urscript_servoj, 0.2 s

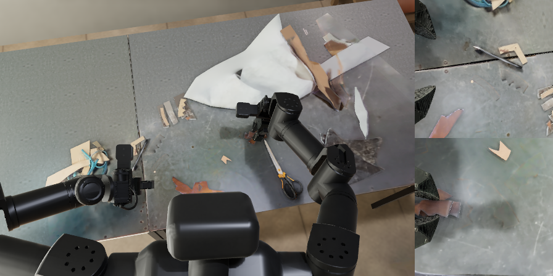R joints -55 -25 69 -54 9 25 64, 533 -194 31, 0 17 -98, 100 -5 -1, 24. L joints -66 75 -103 -130 118 15 58, 314 245 110, 30 0 -95, 0 -100 0, 70. Camera 1 2 1297, 38 -1 -93, -1 -100 0
servoj([-0.9664, -0.4277, 1.1982, -0.9431, 0.1599, 0.4301, 1.1174]) # right
rq_move(190) # right
servoj([-1.1509, 1.3114, -1.7937, -2.2753, 2.0585, 0.2543, 1.0193]) # left
rq_move(66) # left

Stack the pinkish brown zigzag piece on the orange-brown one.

servoj([-0.9700, -0.4044, 1.2020, -0.8865, 0.1608, 0.3927, 1.1069]) # right
rq_move(255) # right
